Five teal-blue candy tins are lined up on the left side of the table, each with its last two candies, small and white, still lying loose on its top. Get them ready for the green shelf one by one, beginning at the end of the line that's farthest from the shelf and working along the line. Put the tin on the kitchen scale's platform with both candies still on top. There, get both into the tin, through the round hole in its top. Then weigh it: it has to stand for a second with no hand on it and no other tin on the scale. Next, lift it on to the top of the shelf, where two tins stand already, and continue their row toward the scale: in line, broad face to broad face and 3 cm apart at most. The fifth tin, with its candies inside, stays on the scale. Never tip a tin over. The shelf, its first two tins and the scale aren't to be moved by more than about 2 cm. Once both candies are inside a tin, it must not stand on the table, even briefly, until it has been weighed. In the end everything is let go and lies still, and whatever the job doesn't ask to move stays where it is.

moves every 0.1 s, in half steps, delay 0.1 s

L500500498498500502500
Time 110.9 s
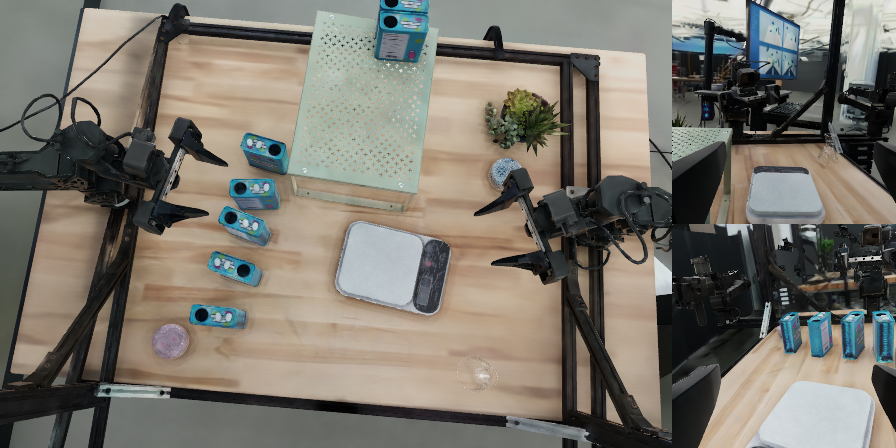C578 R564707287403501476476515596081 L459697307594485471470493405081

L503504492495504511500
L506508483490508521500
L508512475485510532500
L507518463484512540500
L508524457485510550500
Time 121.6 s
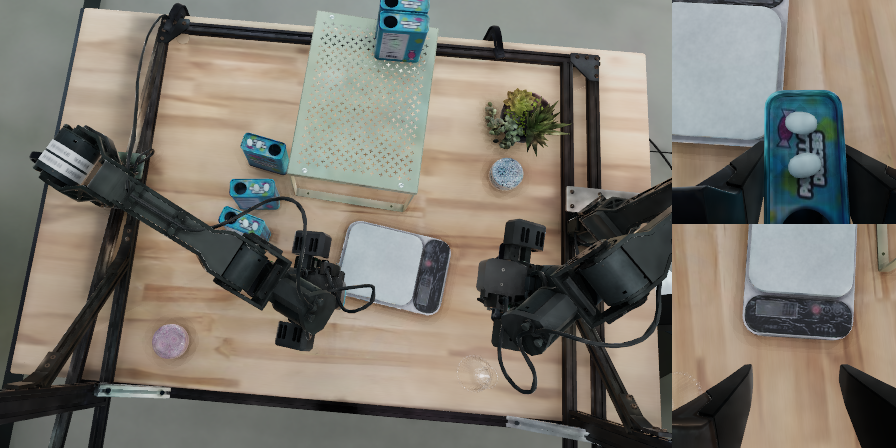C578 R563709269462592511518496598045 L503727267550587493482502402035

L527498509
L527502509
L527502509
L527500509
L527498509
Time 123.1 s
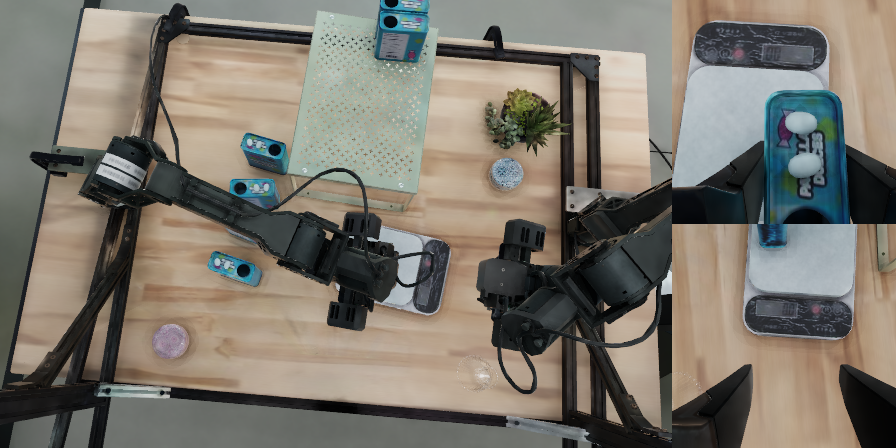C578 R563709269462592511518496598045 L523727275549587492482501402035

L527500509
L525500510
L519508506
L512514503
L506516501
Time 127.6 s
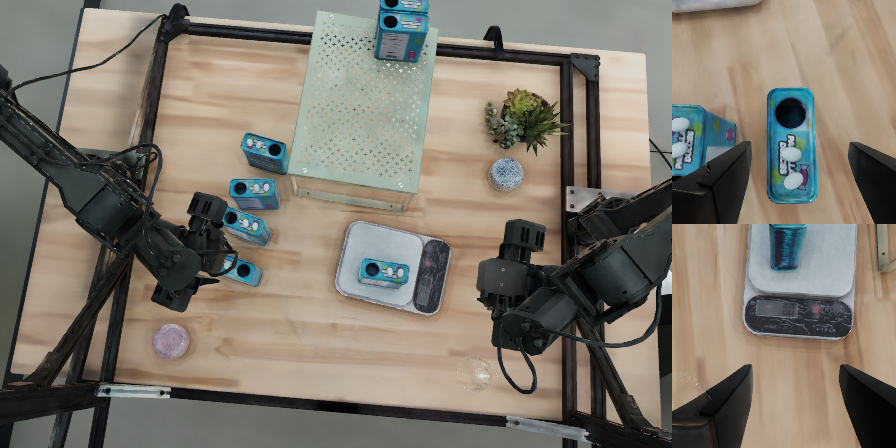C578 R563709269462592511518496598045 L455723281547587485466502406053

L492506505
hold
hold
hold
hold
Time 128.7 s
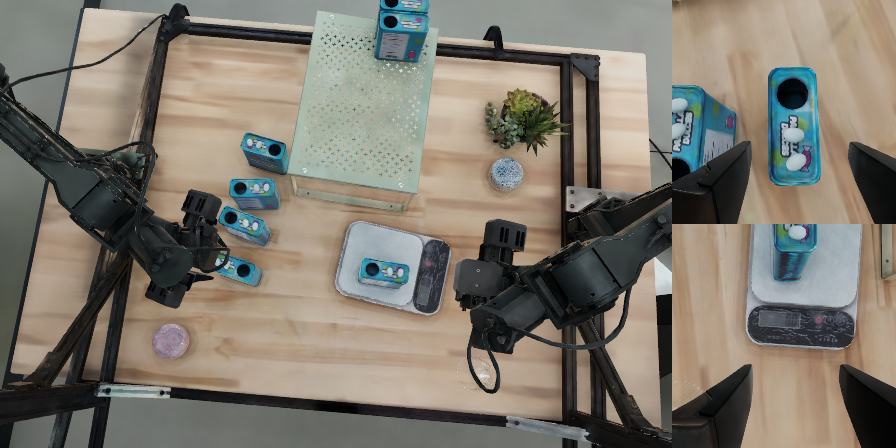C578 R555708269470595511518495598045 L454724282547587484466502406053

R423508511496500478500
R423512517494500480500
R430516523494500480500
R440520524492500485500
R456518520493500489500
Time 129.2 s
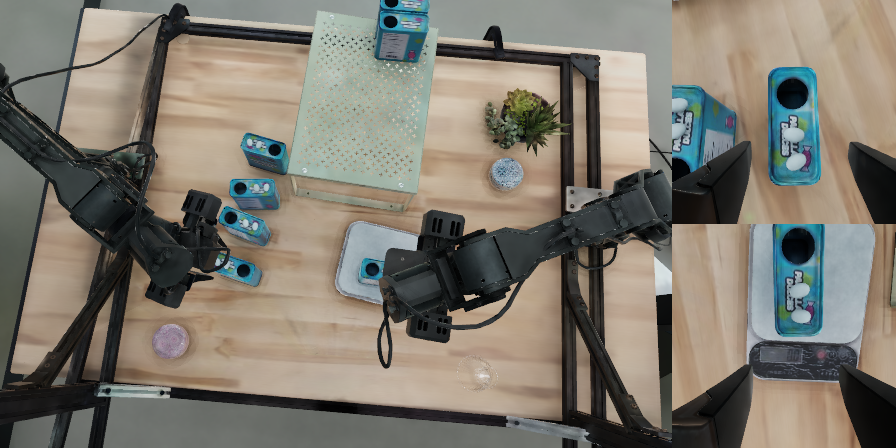C578 R537712273488599506519496598045 L454724282547587484466502406053

R473510513495500492500
R488502505
hold
hold
hold
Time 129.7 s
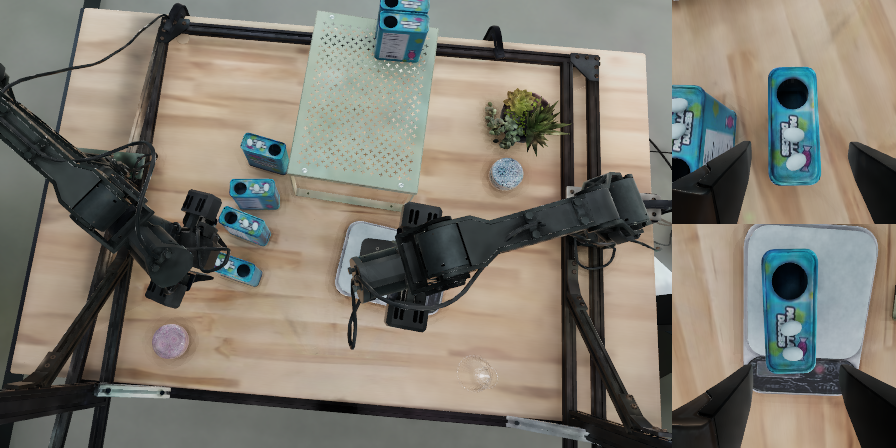C578 R532714275493600503519498598045 L454724282547587484466502406053

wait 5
R502504500500500502461
R506506499500500504461
R506508499500500504475
R506508499502500504494
R506506499502498504500
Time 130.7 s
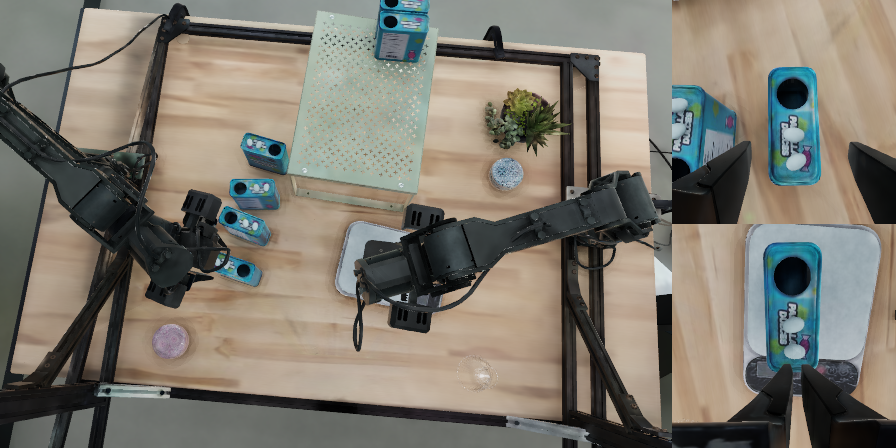C578 R533715275491600504518498598004 L454724282547587484465502406053

R504506500500500504500
R504506500501500506500
R506508499
R506506499500500504500
R504506500
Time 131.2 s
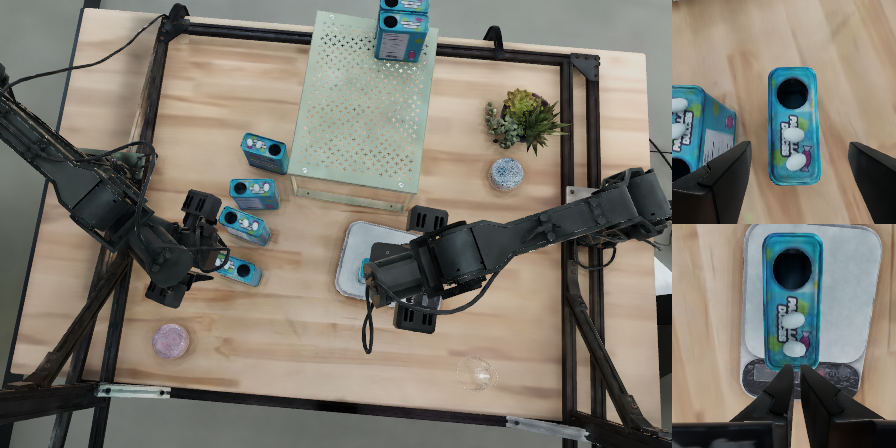C578 R535717275487599505517498599003 L454724282547587484465502406053

R502508500500500504500
R504510500
R504506502500500504500
R502506502
R500508500
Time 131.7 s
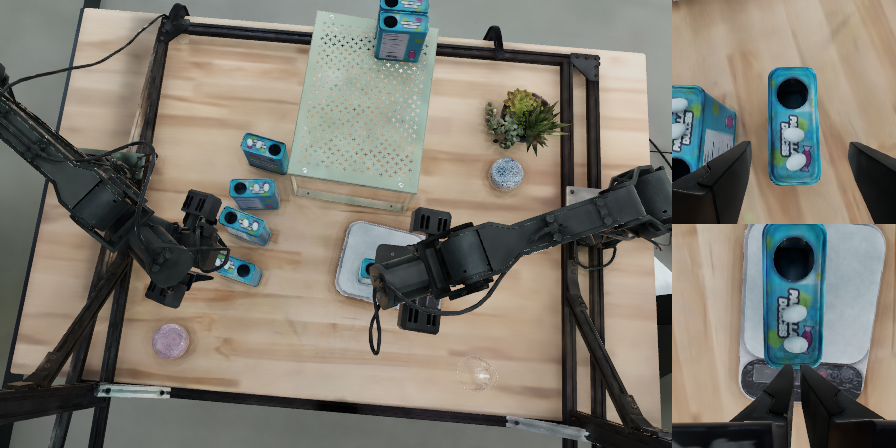C578 R536719275485599505517498599003 L454724282547587484465502406053

R502508500
R502506500
R500504502
R500502500
R500502500
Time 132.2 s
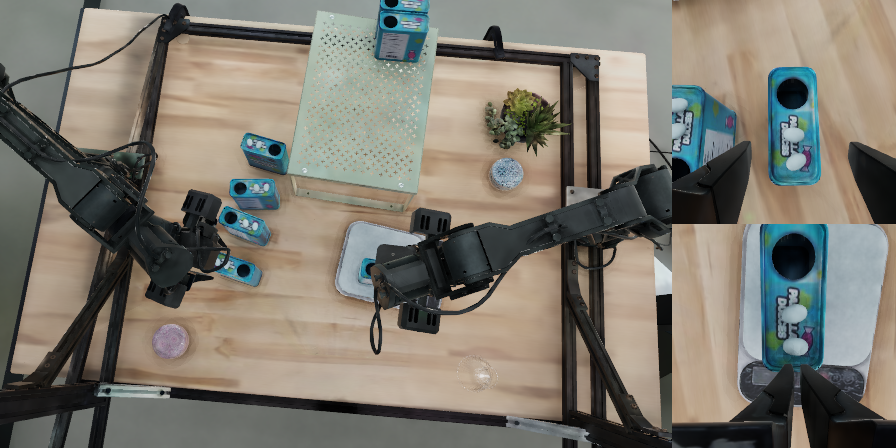C578 R536720275484599505517498599003 L454724282547587484465502406053

R500502502
R500502500
R500504500
R500502502
R500502500
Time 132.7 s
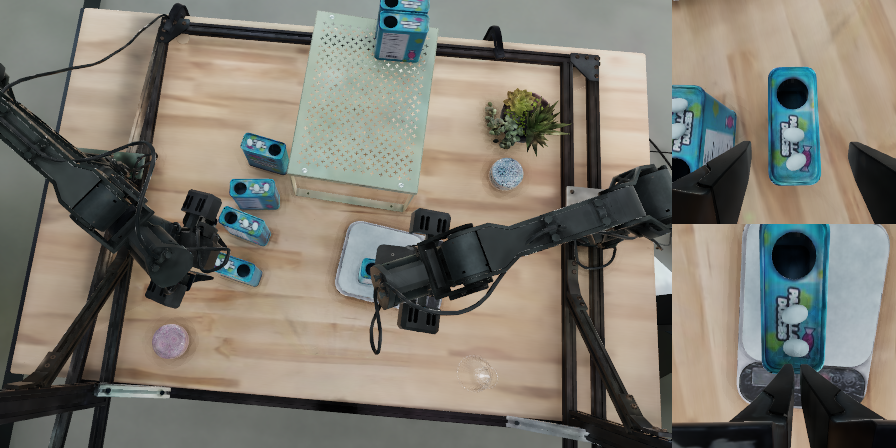C578 R536721275484599505517498599003 L454724282547587484465502406053

R502502500
R500504500
hold
R500502500
R500504500
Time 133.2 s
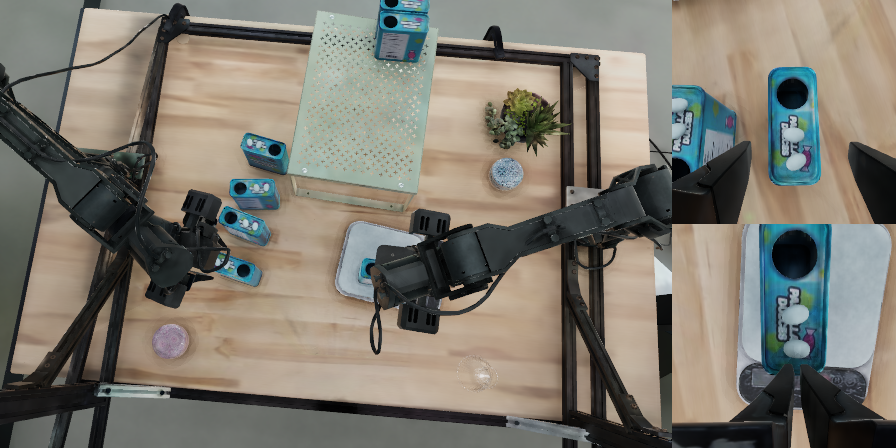C578 R536722275484599505517498599003 L454724282547587484465502406053

R502504502
R500500500
hold
hold
hold
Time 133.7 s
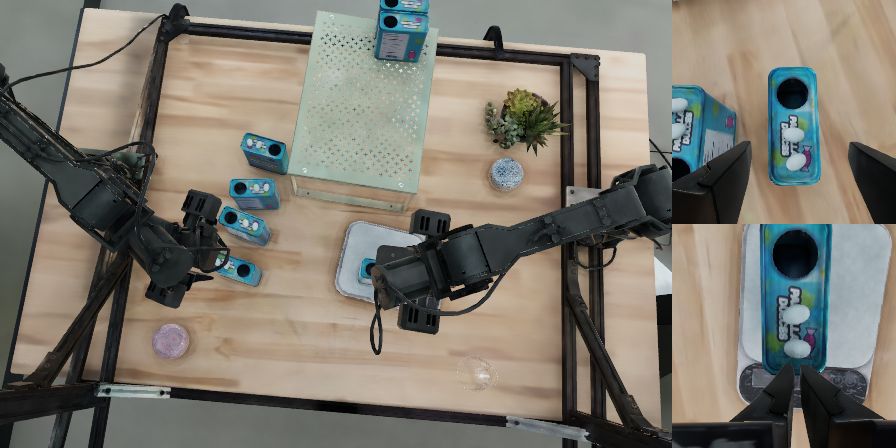C578 R536722275484599505517498599003 L454724282547587484465502406053

R500500502
hold
R494498501
R486500503
R482502504
R482502506
R482500504
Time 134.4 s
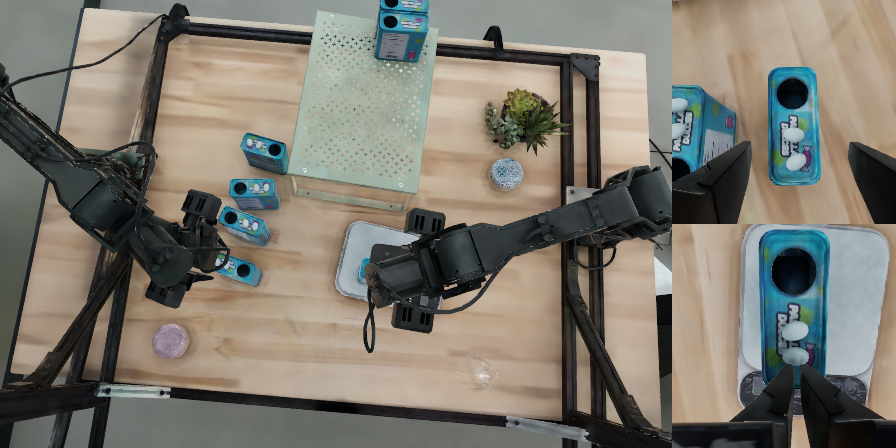C578 R533722275484599505517498598003 L454724282547587484465502406053

R480500504
R478500502
R476500502
R474498504
R476498504
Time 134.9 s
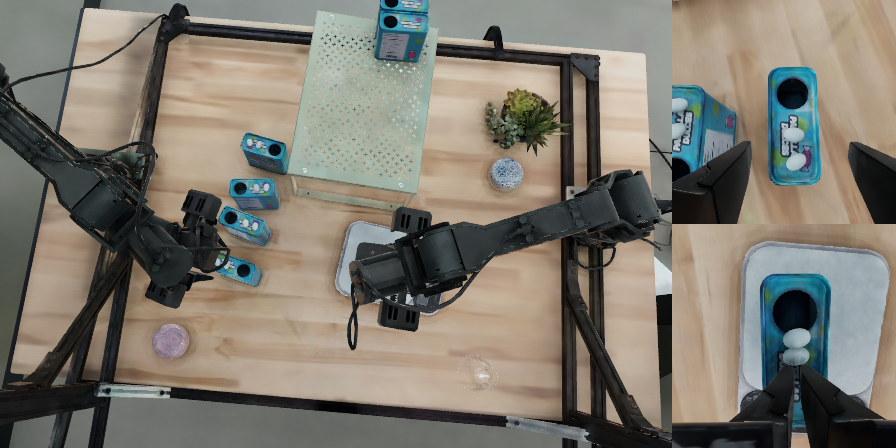C578 R527722276484599505517498598003 L454724282547587484465502406053

R476500504
R476498504
R482490504
R488484503
R498478500501500506540
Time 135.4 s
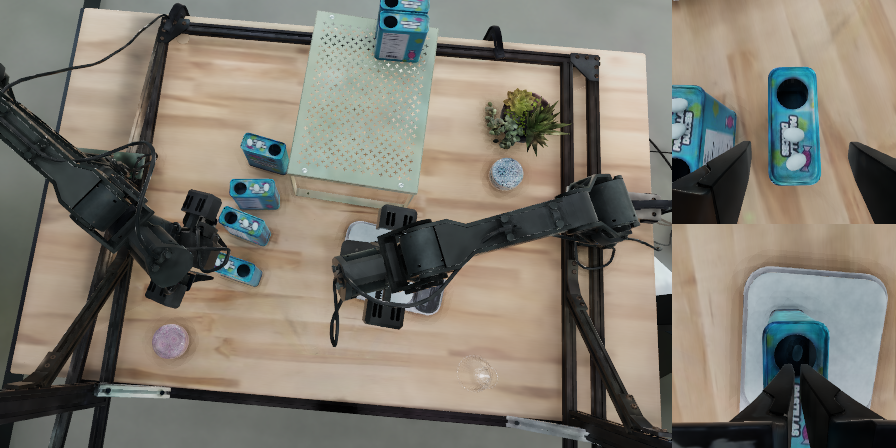C578 R523722277485599505517498598003 L454724282547587484465502406053

R504478500501500510540
R510486499504500518538
R512490499504500524519
R512492499504500526508
R512494497504500524500
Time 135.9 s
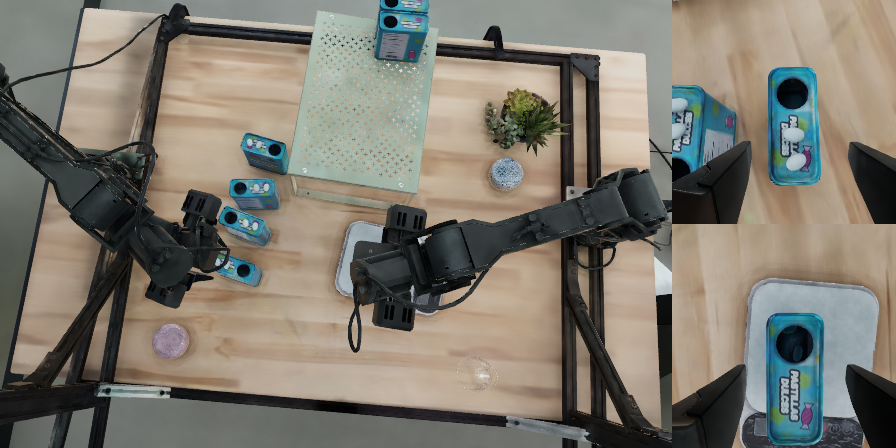C578 R524718276472596507517498599053 L454724282547587484465502406053

R514494497504500522500
R512494499504500522500
R512494499504500520500
R510494501504500520500
R510494499502500518500
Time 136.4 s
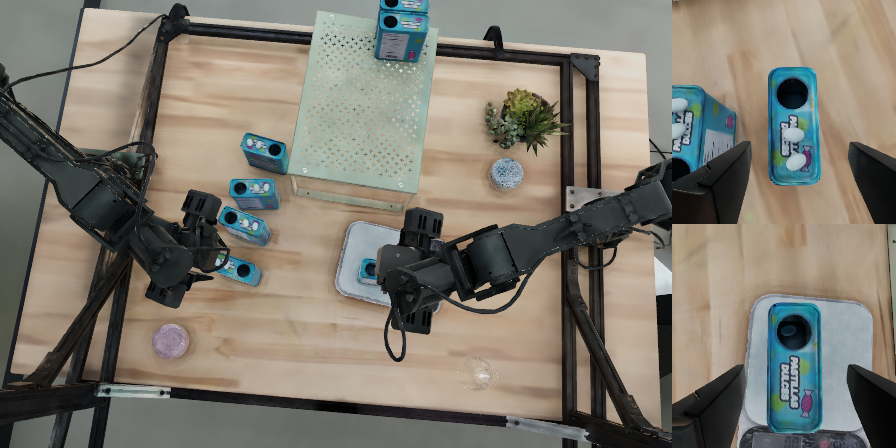C578 R527717276453588511516497599054 L454724282547587484465502406053

R510494499502500518500
R506496499501500512500
R506496501503502510500
R508496501503502512500
R506496499501500510500
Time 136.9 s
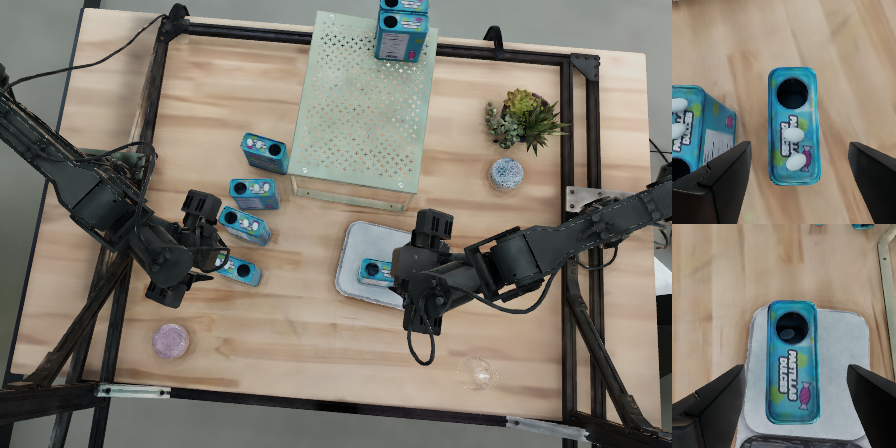C578 R529716276443581513517497598054 L454724282547587484465502406053

R504496500501500510500
R506496499501500512500
R506496499501500510500
R502496500
hold
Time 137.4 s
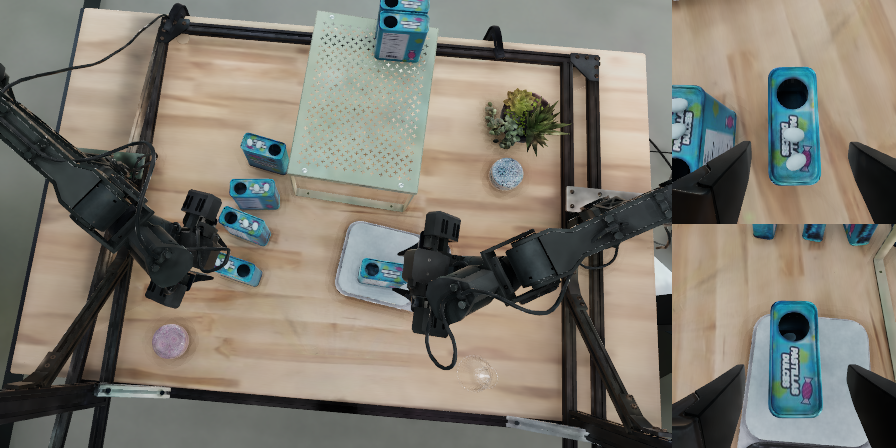C578 R530716275437577513517497599054 L454724282547587484465502406053

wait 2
L508506497
L516512494
L518518494
L518518494
R496512500 L518520496
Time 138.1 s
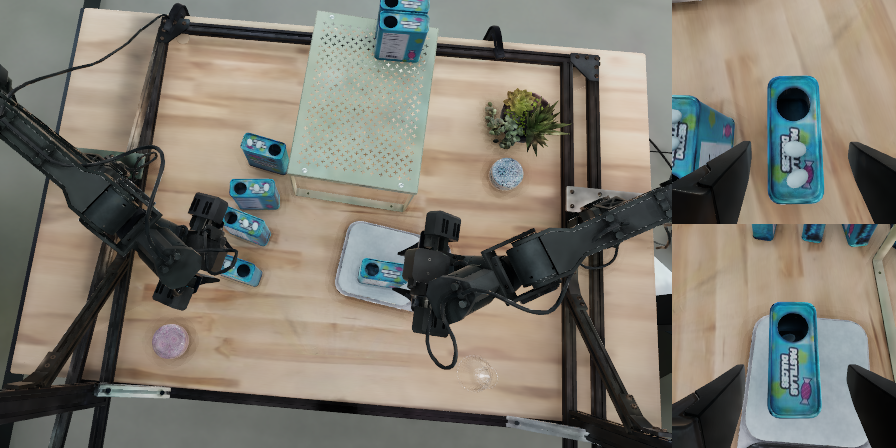C578 R530715275437577513517497599054 L457726281547587484465502406053

R494522503500502500500 L516520496
R492530503 L512522497
R494530503 L510522495
R498520500 L508516497
R500518500 L506514497
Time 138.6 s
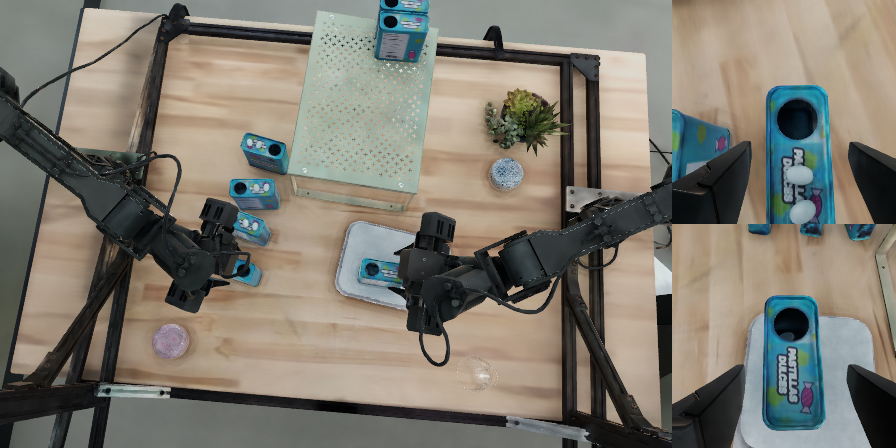C578 R529720276437577513518497598054 L460731280547587484465502406053

R498520500 L506516497
R498522500 L506516497
R498518498 L506514497
R500518500 L504514498
R500516500 L504514498
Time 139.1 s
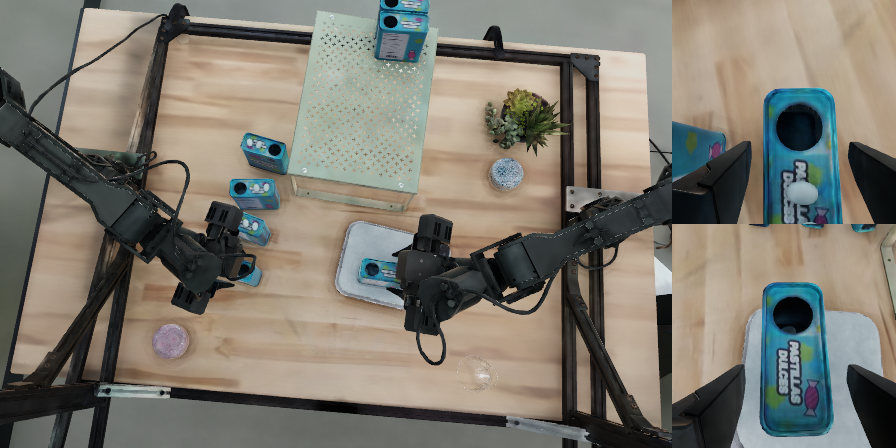C578 R529724276437577513518498598054 L461735280547587484465501406053

R500516500 L504512500
R498510500 L502508500
R500504498500500498470 L500504500500498500470
R500502498500500498470 L500502500500498500470
R500502498500500500481 L500500500500500500482
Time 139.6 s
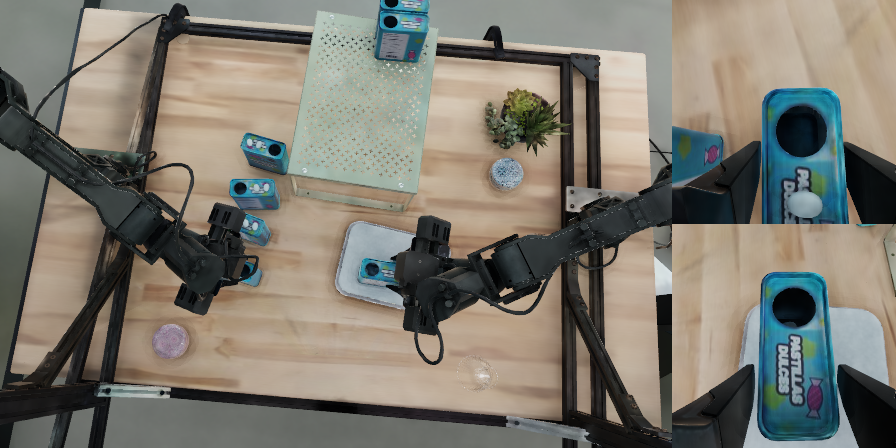C578 R529727276437577513518497598039 L462737280547587484466502406039

R500502500500500500490 L500500500500500500490
R500502500500500500490 L500500498500500500490
R500500500500500500489 L500500500500500500490
R500492500 L500494500
R500480500 L500490500
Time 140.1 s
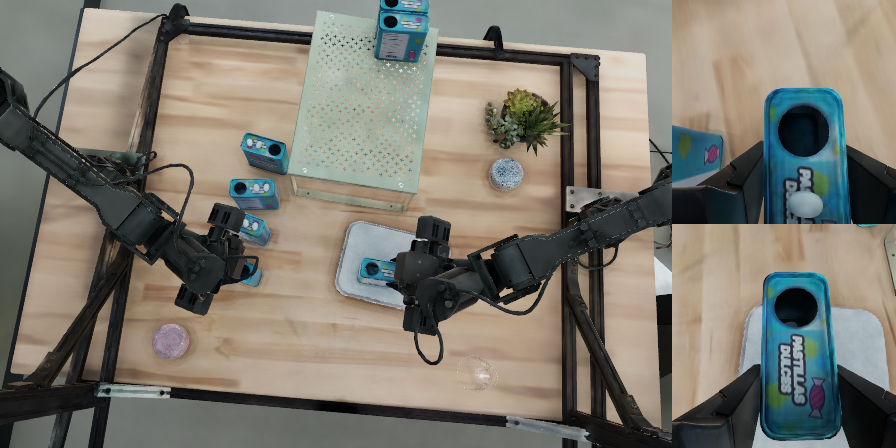C578 R529727276438577514518497598036 L462737280547587484466502406035

R500472500 L502484500
R498468500 L502482500
R498480500 L500488498
R500492500 L500494498
hold
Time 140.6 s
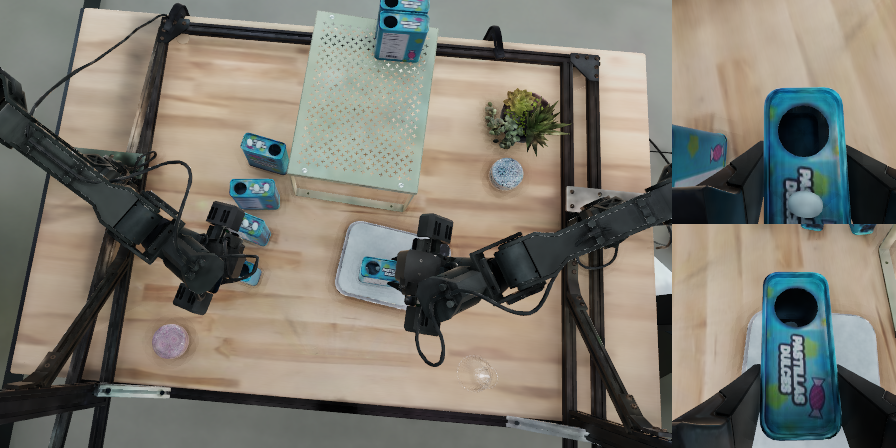C578 R529722276438577514518497598036 L462734280547587485466502406035

hold
hold
R500486502 L508498499
R500476502 L518498500500498500490
R500468502 L522498500500496500490
R500468502 L522498498
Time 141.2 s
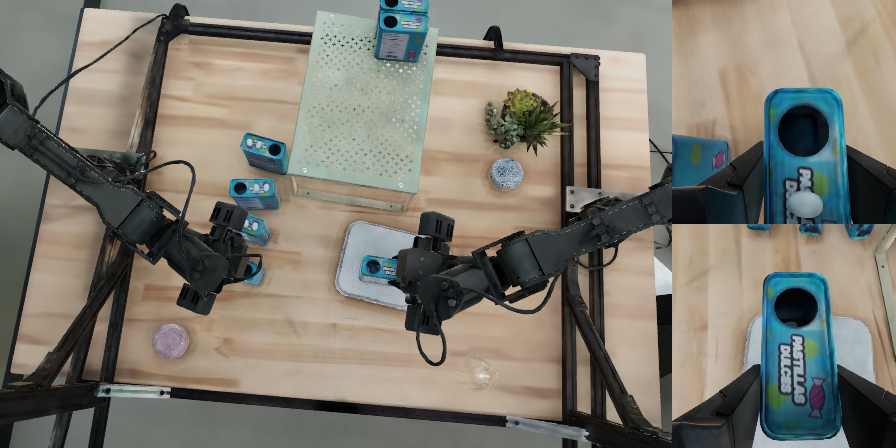C578 R529719276438577514518497598036 L464734280547587485467502406035

R499470508 L520500498500498500490
R500474516 L520500498500496500490
R502474518 L520500498
R502474516 L522498498
R502474516 L522498498500498498490
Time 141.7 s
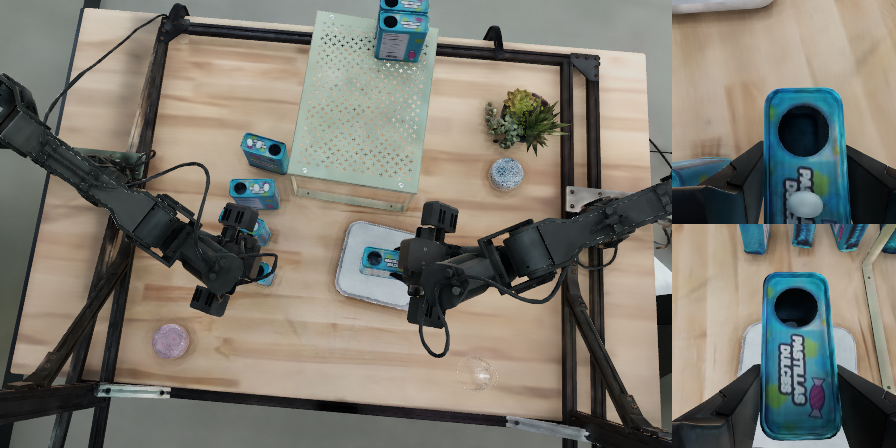C578 R529713279438577514518497598036 L469734279547587486469502405035

R500474516 L522498498
R500474516 L520500498500496500490
R500476518 L522498500
R502476520 L522498498498496500490
R502478522 L520500498
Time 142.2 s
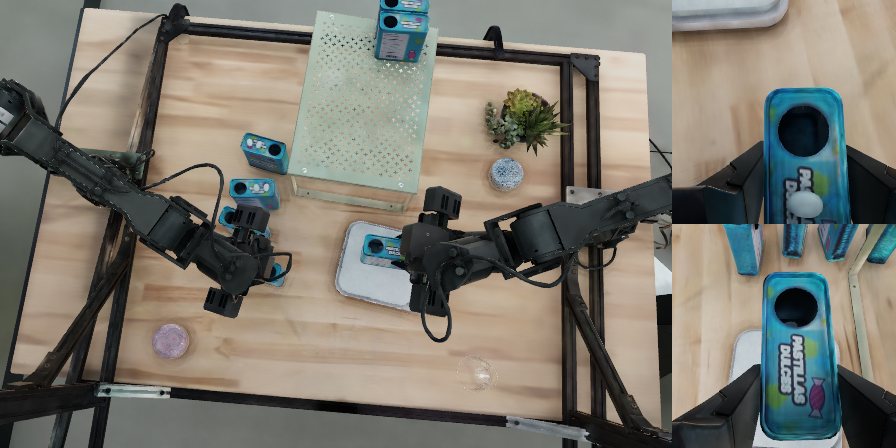C578 R529707283438578513518498598036 L474734279548587487472502404035

R502478520 L520500498
R502478520 L520498498500498500490
R502478520 L522498498
R500478520 L522496498500496498490
R500478522 L520496500
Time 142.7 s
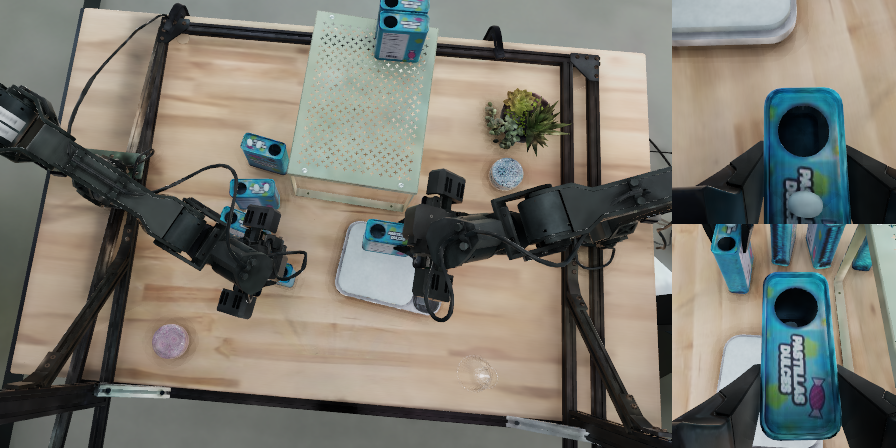C578 R529702288438578513518498598036 L479734279548587488474501404035

R502478522 L520496500
R502478522 L520494500500498500490
R502478520 L520494498
R502478520 L520492498500496500490
R502478520 L520492498
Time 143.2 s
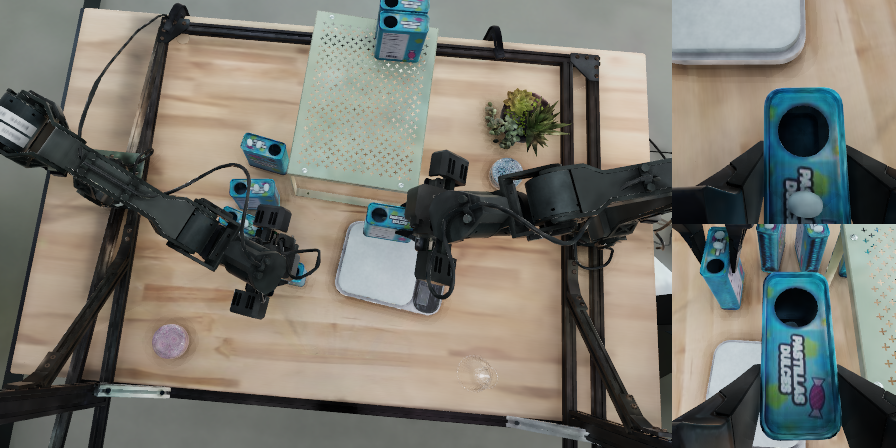C578 R530697293438578513518498598036 L484733279549587489476501403035

R502478522 L518492498
R502482524 L518490498500496500490
R502482524 L518490500
R502484524 L518490500
R502486526 L518490500500498500490
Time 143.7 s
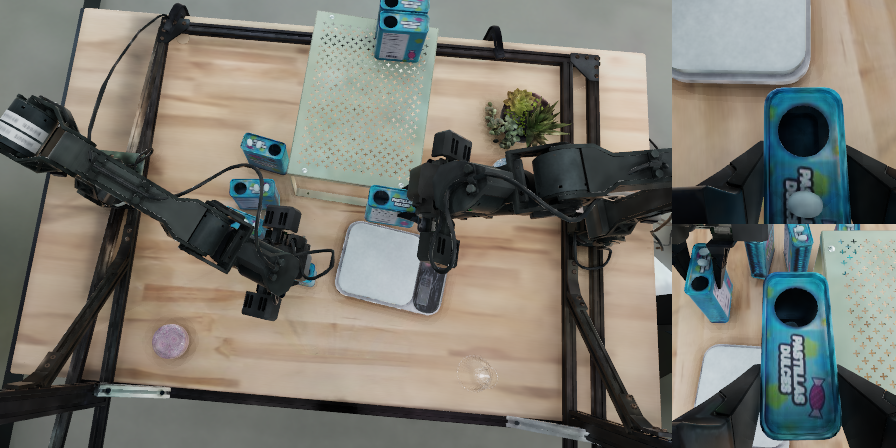C578 R530693299438578513518499598036 L489730278549587490478501402035

R502490526 L518490498
R502490526 L518490498
R502490526 L518490498500498498490
R503492528 L520490498
R503494528 L520492498
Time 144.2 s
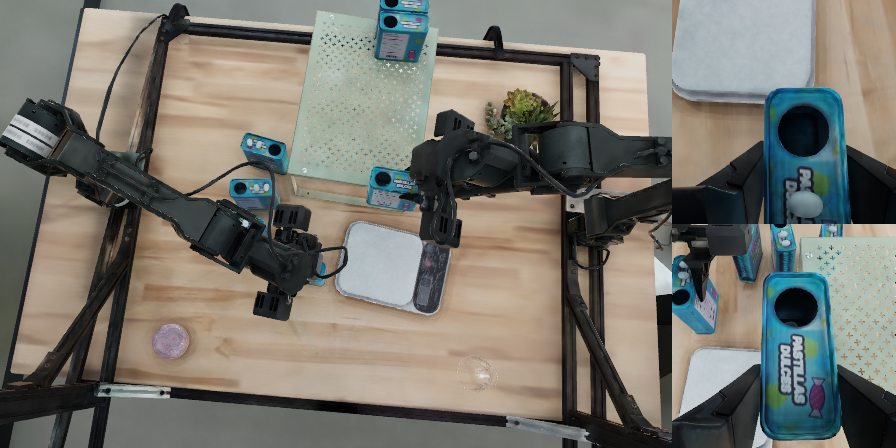C578 R531691306439578512519499598036 L494728278550586491480501402035

R503496528 L520492498
R503496528 L518494500500498500490
R503498528 L520494498
R503498528 L520496498
R503498528 L520496498
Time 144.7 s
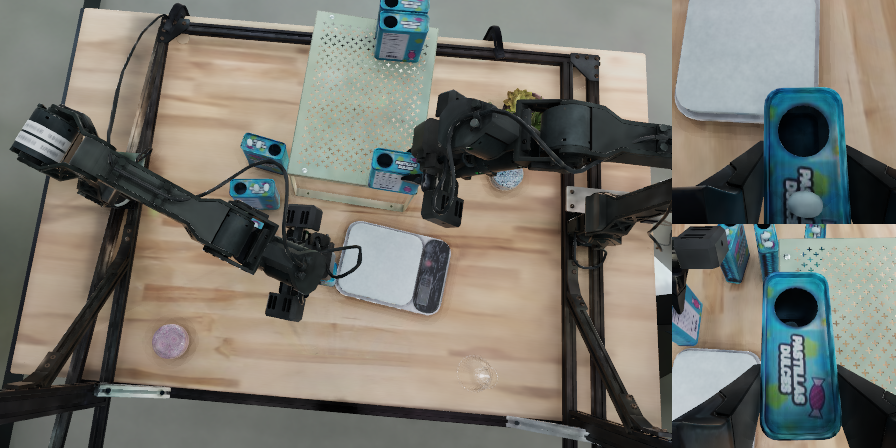C578 R532691314439578512519499598036 L499727278550586492481501402035

R503498528 L520498498
R500498526 L520498498
R503498528 L522498498
R503498528 L522498498
R501498528 L520500498
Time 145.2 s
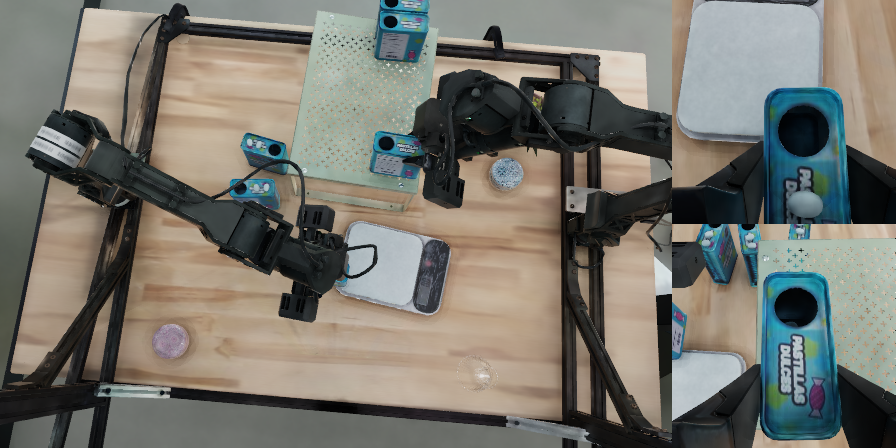C578 R532691320438578512519500598036 L504726277550586492481501402035

R500498526 L520500498
R503498528 L520500500
R503498528 L520498500
R503498528 L520498498
R502498526 L518498498
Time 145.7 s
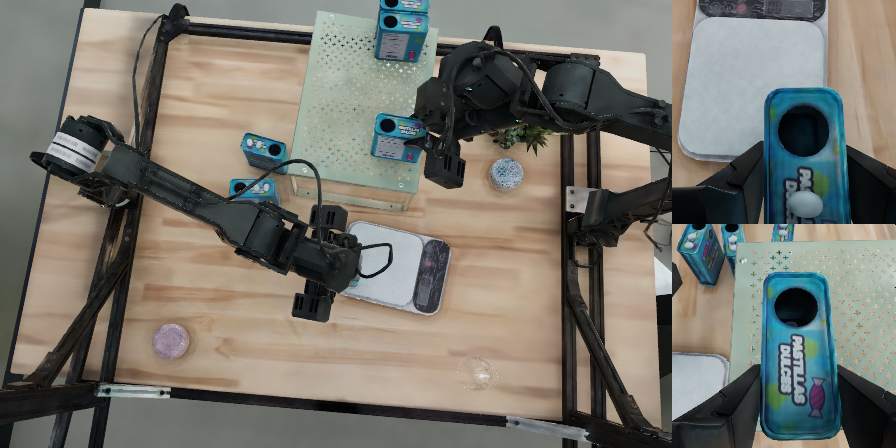C578 R533691327438578511519500598036 L509727277550586492481501402035

R502498526 L518500498
R503498528 L518500500
R503500528 L516498500
R500498526 L516498498
R500498526 L516500498
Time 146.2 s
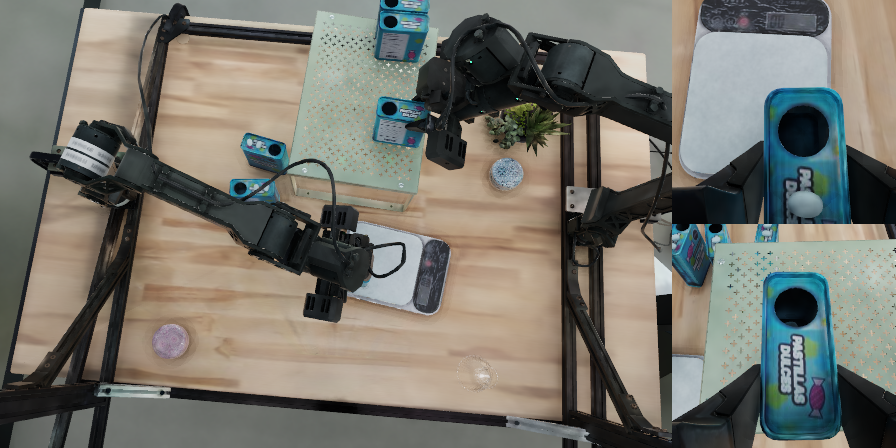C578 R534691335438578511519501598036 L514727277550586492481501402035

R502500526 L516498498
R502498524 L516498498
R502498522 L514498499
R502498522 L514498499
R500500520 L514500499
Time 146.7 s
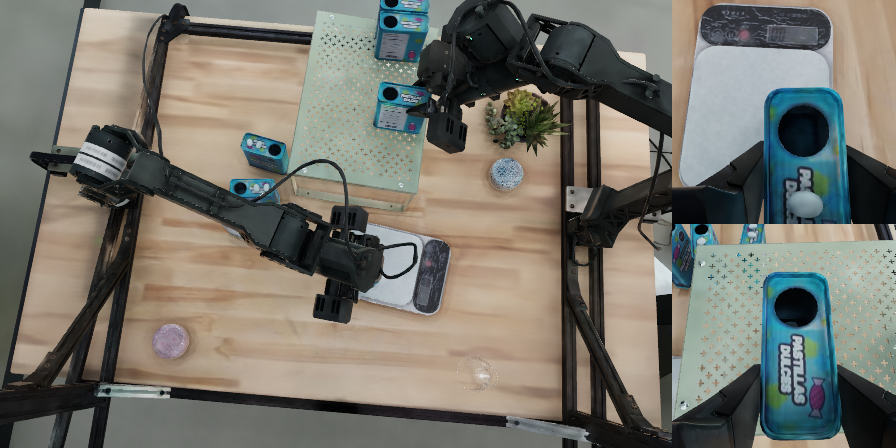C578 R535691340438578511519501598036 L517727277550586491481501402035

R500498520 L514500499
R502498520 L512500499
R502496518 L512498499
R502498518 L512500499
R502500518 L512498499
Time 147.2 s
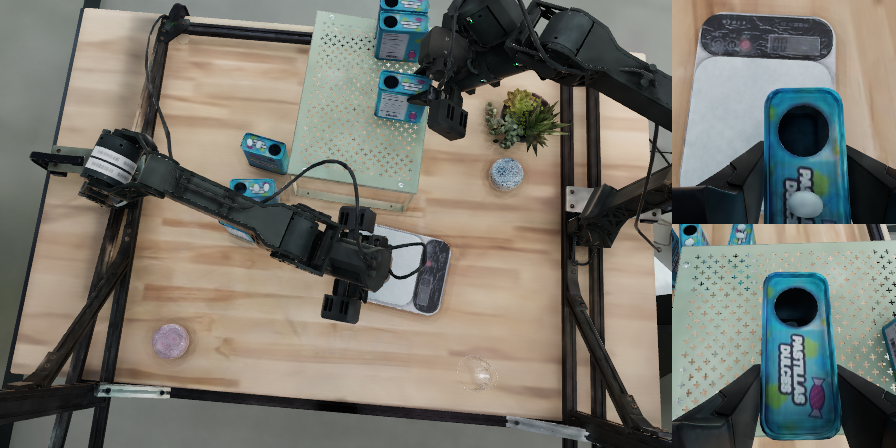C578 R535691345438578511519502598036 L520727277549586491481501402035

R500498516 L512500499
R500498516 L510500499
R501498514 L510500499
R501498512 L510498499
R499498508 L506498499
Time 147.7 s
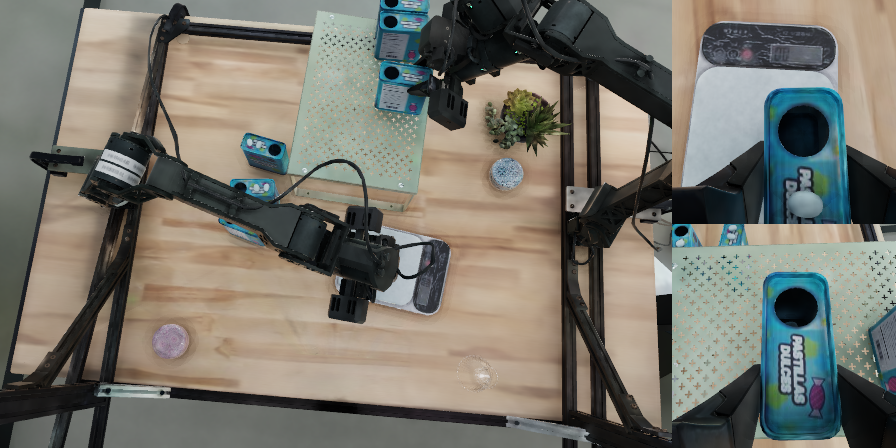C578 R535691348438578510519502598036 L523727277549587491481501402035

R499498508 L506498499
R501498510 L506500499
R501498508 L506498499
R501498510 L508498499
R501498510 L508500499
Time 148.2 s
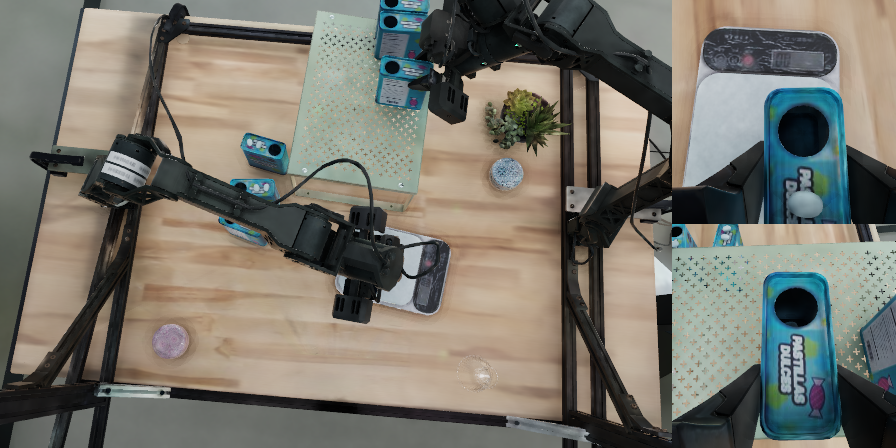C578 R536691351438578510519502598036 L525727277549587491481501402035

R501498508 L508498499
R501498508 L508500499
R499498508 L510500499
R499498506 L508500499
R499498508 L508498499
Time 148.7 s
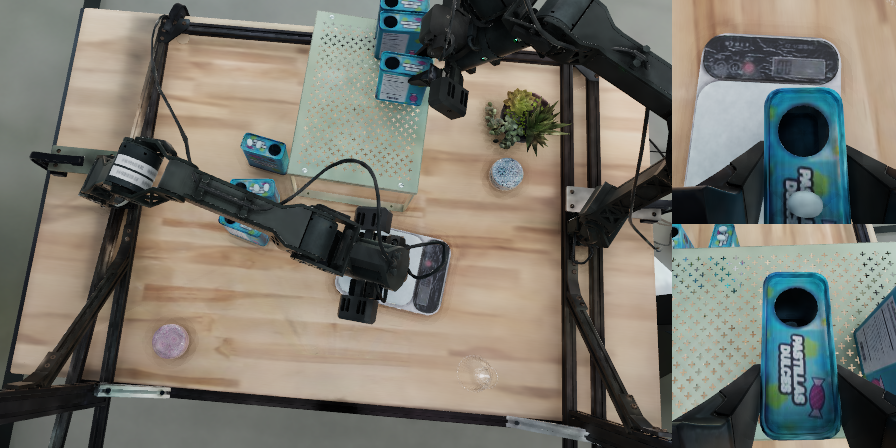C578 R536691353438578510519502598036 L527727276549587491481501402035

R501498508 L508500501
R501500506 L506498499
R501498506 L506500497
R501498510 L508498499
R501498506 L506500499
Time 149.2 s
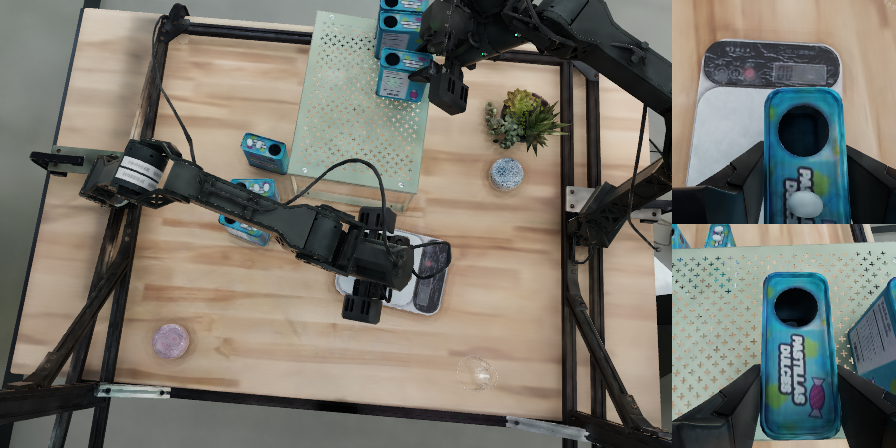C578 R536691355438578510519502598036 L529727276549587491481501402035

hold
hold
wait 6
R495500509 L500502500
R494500519500498500490 L500504500500498502490
R492504523 L500506500
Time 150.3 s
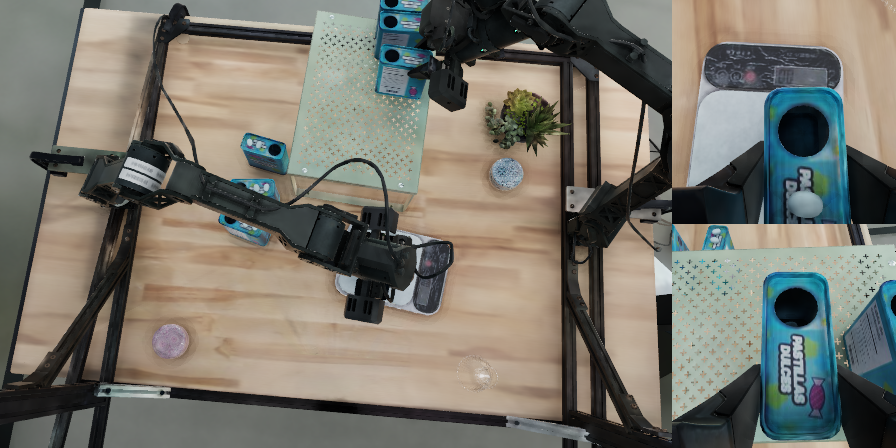C578 R536691356438577510518502598036 L529727276549587491481501402035

R492504523500496500490 L500506500500496500490
R494510517 L500504500
R495516513 L500506500
R499522508 L500504500500498500490
R501524506 L500504500
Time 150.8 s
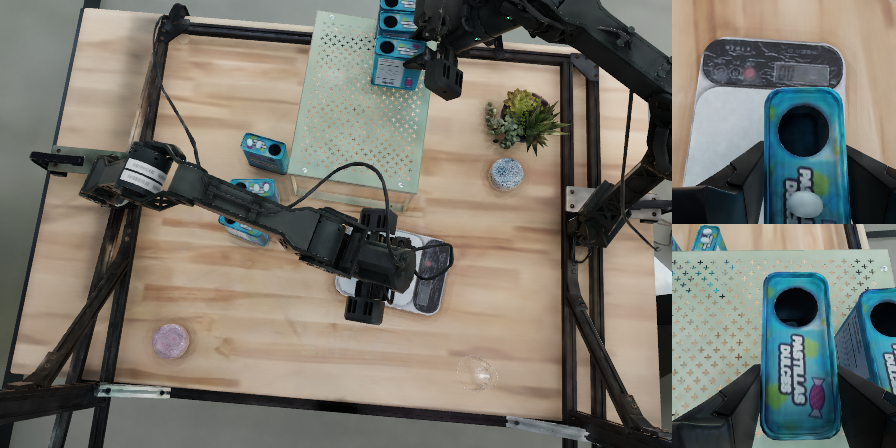C578 R534693361437577509516502599036 L529728276549587492483501402035

R500520502 L498508502
R500514500 L498514500
R500506500 L498512500
L498508500
R502500500500498500514 L498508502500498502520
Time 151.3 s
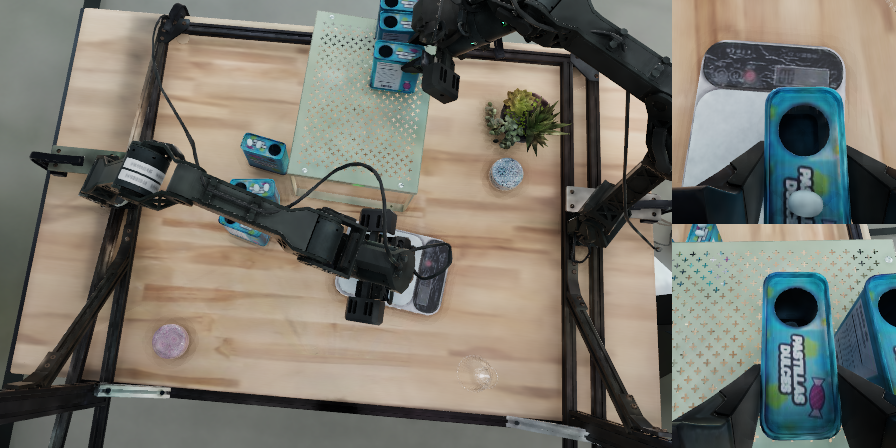C578 R534697361437577509516502599036 L529728276551586492483501401035

R502502500500500500507 L498508502500498502520
L498508502500500502514
hold
hold
hold
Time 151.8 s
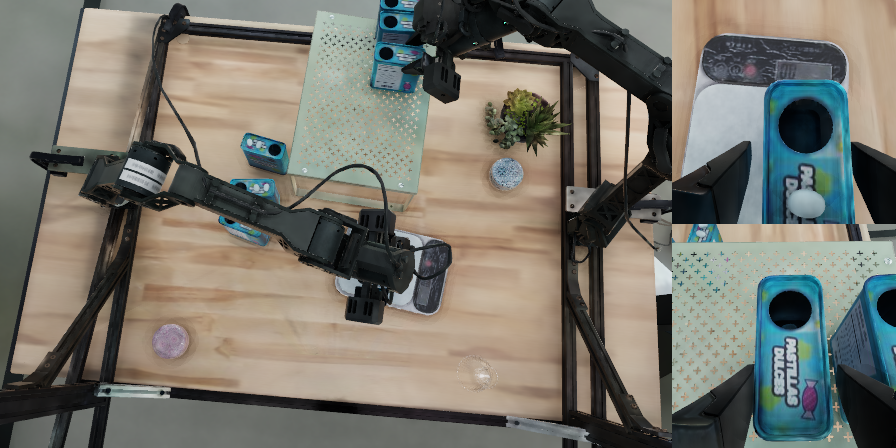C578 R534696361437577509516502599042 L529730276549587493484501401053

hold
R512478497 L492486501
R525456494 L486472503
R525444486 L482462502
R518444476 L482460502
R505450463 L482460502
R496454456 L482460502
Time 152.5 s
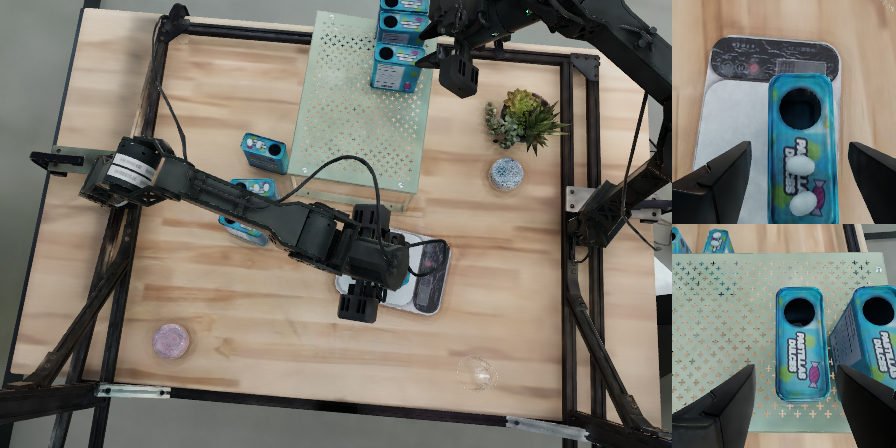C578 R538686357437577508516502599042 L525723277549587493484501401053

R495474472 L490476503
R499492492 L498492500
hold
hold
hold
